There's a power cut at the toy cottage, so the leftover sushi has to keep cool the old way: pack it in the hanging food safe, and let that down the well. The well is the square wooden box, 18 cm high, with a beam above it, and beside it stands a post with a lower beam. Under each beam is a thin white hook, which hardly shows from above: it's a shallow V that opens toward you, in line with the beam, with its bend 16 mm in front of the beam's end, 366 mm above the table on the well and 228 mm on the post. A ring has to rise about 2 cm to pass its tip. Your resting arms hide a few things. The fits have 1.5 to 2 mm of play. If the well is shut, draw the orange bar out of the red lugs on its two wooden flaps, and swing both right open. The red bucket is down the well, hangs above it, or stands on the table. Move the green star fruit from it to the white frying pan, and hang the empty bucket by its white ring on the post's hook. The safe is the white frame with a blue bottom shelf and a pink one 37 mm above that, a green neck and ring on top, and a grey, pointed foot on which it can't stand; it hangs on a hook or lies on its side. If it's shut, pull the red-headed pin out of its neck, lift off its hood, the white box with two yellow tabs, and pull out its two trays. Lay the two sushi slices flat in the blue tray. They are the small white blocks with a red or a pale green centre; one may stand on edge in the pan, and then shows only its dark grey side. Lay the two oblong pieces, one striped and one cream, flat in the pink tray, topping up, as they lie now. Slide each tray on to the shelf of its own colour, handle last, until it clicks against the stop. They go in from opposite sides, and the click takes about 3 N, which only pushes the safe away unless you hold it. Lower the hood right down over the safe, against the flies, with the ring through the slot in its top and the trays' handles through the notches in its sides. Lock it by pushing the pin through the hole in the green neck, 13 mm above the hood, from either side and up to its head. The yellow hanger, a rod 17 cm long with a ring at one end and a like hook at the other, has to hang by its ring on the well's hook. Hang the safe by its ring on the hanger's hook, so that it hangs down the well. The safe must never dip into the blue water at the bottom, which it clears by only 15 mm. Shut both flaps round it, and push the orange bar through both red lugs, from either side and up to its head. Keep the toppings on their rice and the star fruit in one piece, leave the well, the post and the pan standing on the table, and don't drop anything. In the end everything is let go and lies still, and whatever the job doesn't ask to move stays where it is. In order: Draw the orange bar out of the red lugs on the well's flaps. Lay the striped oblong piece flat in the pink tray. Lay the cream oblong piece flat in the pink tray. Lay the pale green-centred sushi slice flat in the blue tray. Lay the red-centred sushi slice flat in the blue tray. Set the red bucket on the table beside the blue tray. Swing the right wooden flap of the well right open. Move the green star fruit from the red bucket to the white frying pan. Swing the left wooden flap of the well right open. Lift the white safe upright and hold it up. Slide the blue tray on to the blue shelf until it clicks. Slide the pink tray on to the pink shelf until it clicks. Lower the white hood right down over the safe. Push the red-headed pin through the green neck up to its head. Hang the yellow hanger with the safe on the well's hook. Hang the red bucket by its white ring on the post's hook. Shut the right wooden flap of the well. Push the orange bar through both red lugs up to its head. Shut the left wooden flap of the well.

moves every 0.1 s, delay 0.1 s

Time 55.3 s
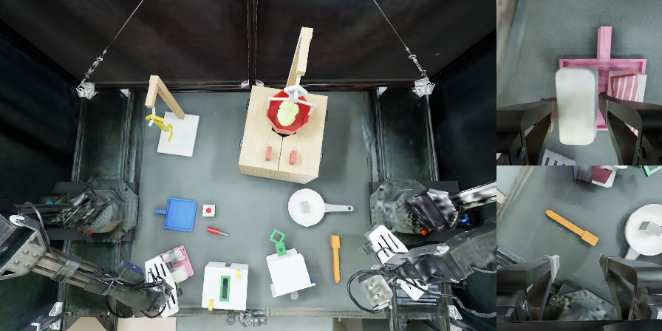C580 R570670220476596486554501416042 L439712199490599495540499408038

L494509503502500503500
L494509503502500503500
L493509503503500504500
L493509503503500504500
L493508503503500504500
L492510504503500505500
L490514505504501506500
